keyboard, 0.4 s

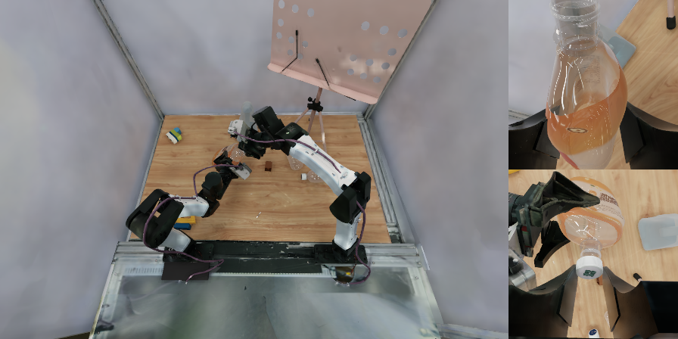R -45 709 486, -69 67 28, 20 -19 96, 29. L -122 801 512, 39 3 92, 60 75 -28, 57. Camera 964, -3 87 49, 100 3 0

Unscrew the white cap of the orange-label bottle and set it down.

R> x29 L> d1 f1 x39
